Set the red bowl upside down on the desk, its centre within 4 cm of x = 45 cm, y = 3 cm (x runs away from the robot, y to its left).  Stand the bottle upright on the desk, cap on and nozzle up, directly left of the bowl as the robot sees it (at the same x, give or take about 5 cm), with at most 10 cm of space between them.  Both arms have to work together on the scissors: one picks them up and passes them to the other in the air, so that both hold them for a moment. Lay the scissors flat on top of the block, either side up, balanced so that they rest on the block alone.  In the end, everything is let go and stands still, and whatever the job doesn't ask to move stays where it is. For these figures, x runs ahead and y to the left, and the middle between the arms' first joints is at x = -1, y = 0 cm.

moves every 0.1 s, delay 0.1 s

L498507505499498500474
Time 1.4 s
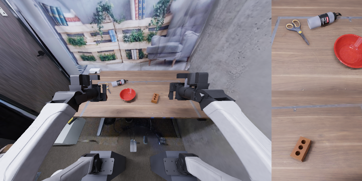C547 R567605331499564577600500501074 L439605331498565576600499503072

L497514510498496500474
L494526521497493500485
L491538528495489500506
L488550538495486500500
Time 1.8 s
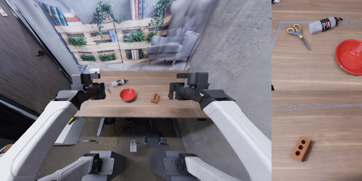C547 R567605331499564577600500501074 L438606337496562578600499506047

L486557543495483500500
L485563546495482500500
L484565545494481500500
L484560548496480500500
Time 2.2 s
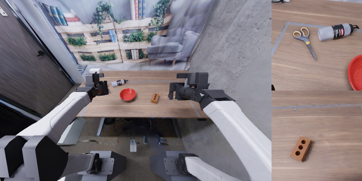C547 R567605331499564577600500501074 L434619355484561578598499520046

L485552552499480500500
L486542556503480500500
L487540555504481500500
L489539549503482500500
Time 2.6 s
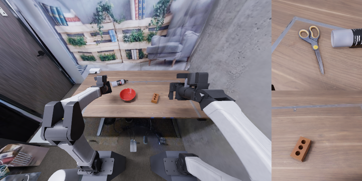C547 R567605331499564577600500501074 L428636373470560574593500538046

L490539543501484500500
L493534534501486500500
L495528529501488500500
L497523519500491500500
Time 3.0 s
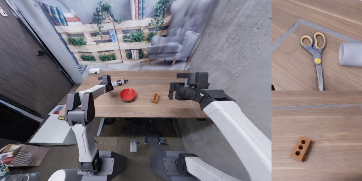C547 R567605331499564577600500501074 L424646388459558570586499551046

L499520513499493500500
L501518504498495500500
L503517500497497500500
L504516497497498500500
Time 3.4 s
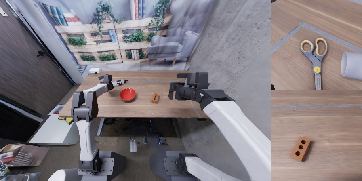C547 R567605331499564577600500501074 L423648393455556569583497556046

L505516497497499500500
L505516497496499500500
L505516497496500500500
L505514498497500500500
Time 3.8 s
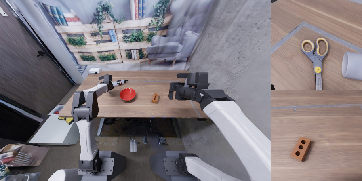C547 R567605331499564577600500501074 L423649393454557568582498557046

L503510498
L501505498
L499502499
L499502499
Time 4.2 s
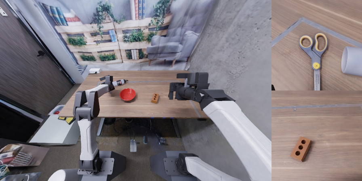C547 R567605331499564577600500501074 L424651393454558567582499557046

L499502499
L499502499
L499502499
L499502499
L500502499
L500502499
L499502499
L500502499
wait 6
L495502507
L490502515
L483502527501500500500
L478496536504501500500
L475493535504501500500
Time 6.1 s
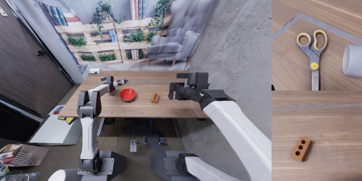C547 R567605331499564577600500501074 L423656397454560566582500557046

L476494530503501500500
L482500523
L488505520502503500500
L492508515501503500500
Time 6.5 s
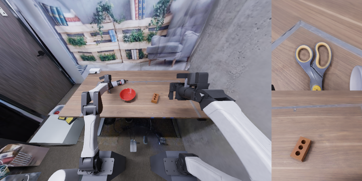C547 R567605331499564577600500501074 L416658405453559566581500559046

L493508513501503500500
L494502509
L494502506
L494502505
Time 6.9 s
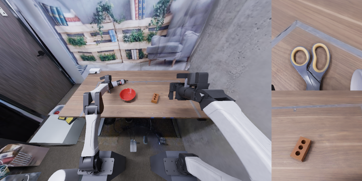C547 R567605331499564577600500501074 L416661407453558567582500557046

L494502505
L494502504
L494502504
L494502503
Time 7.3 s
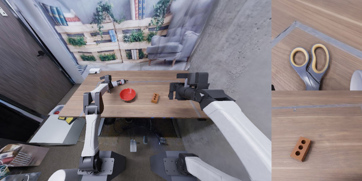C547 R567605331499564577600500501074 L416661408454558567582500557046

L495502502
L496502501
L496502500
L497501500
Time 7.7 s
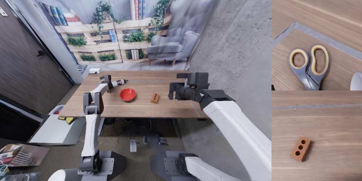C547 R567605331499564577600500501074 L415661408455558568583499556046

L497502500
L497502500500499499460
L498501499500499500460
L499501499500499500469
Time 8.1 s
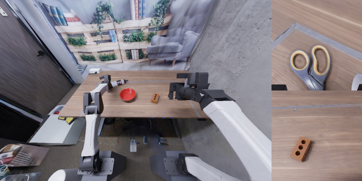C547 R567605331499564577600500501074 L414661409455558568583499556026

L504499498500500499481
L504500498500500500481
L504500498500500500481
L503490496
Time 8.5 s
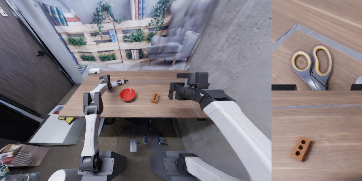C547 R567605331499564577600500501074 L413661409454558568583499556020

L503480493
R491502503499499505482 L501466487
R482505505498499510482 L499452480
R466509510496497518495 L502440476502501497490
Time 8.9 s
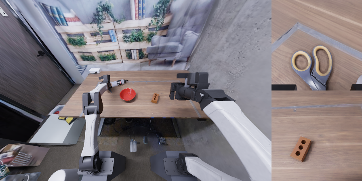C547 R566605331499564577600501501056 L413660407455559566583500556020

R451513515494496525506 L507427478506502494490
R436518519491495534500 L526419481511506483490
R426520520489494540500 L543417481515508473490
R420519521489494544500 L561423480517511461490
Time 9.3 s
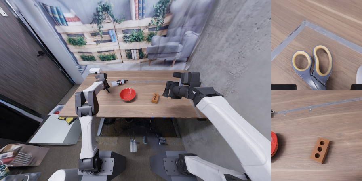C547 R553608337481564575597525504055 L414651399462564566584494555020

R417520518487494546500 L573431478517513454490
R420524513484494544500 L580442477516514449490
R426532508481494541500 L583448475515515447490
R434533506481494537500 L582453474514515448490
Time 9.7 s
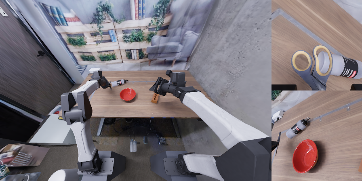C547 R529609349451548573577563511055 L430638394496563578577452543020

R440531505481494534500 L579454473513514449490
R445529504481495532500 L572456474511513453490
R448529504481495530500 L566458474509513457490
R452530504481495528500 L559460475508512462490
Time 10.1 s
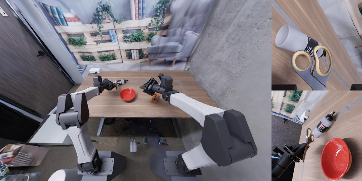C547 R509612356432529567550586513055 L449634391530543585549416525020

R454531505481495526500 L557461476507512465490
R458530505482495524500 L554465477505511469490
R460528505484495522500 L549470479504511472490
R466522506486495519500 L541479481501509477490
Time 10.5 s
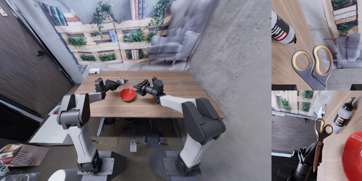C547 R494615360423512562523597510055 L462625389548517586522403507020

R470515507489496517500 L535488483499508480490
R477508506492497514500 L528492485499507485490
R482505505494498511500 L524491487499506488490
R489508503494498507500 L520491489499504492490
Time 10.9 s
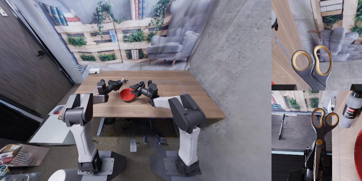C547 R485617362419501559505600506055 L469621387555504584505400501020

R493511503494499503500 L517491490499503494490
R495513502495499501500 L516492490499503496490
R496513501496499500500 L515494491498503497490
R496514501496499500500 L514495491498503498490
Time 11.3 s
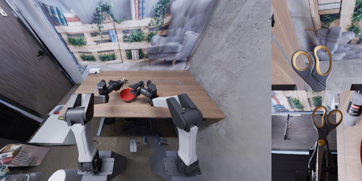C547 R484616362419498558501600505055 L470620386556501583501400501020

R496515501496499500500 L514494491499503498490
R496512500497500499500 L512493492
R497507499 L507491494
L502488497
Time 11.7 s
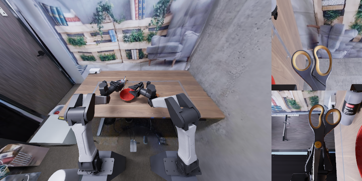C547 R483619362418500558501600502055 L473622384558503582499400504020

L499487499
L499487499503499500490
L499488499
L499492500
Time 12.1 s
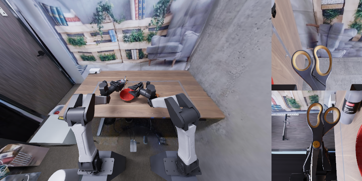C547 R483619362418500557501600502055 L474621384558502582499400504020

L499498501
L499502501
L499502501
L500502501
L500502500
L500502500
L500502500
hold
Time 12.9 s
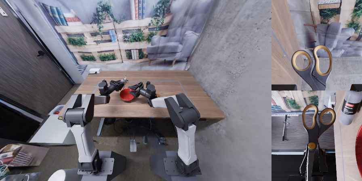C547 R483619362419500558501600501055 L474619383558501582499400502020

hold
R494498504
R487495509501500501500
R478491515
R472490519
R472495519
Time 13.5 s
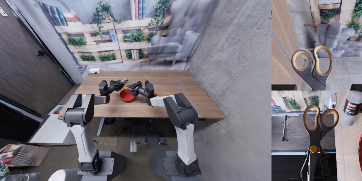C547 R479618365418500558501600502055 L473619384558501582499400502020

R475498519
R481500516499500500500
R485500513
R491499508
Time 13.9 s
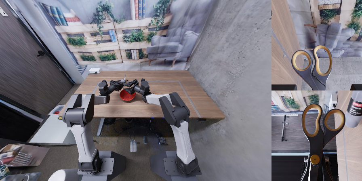C547 R472618370418501558502600501055 L473619384558501582499400502020

R494499505
R496501503
R496501503
R496501502
R496501502
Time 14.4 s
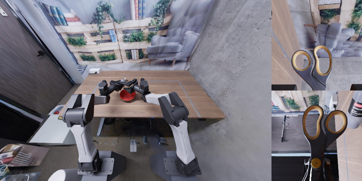C547 R471617371418500558501600501055 L473619384558501582499400502020

R497501501
R498501501
R499500501500500500460
R500499500500500501460
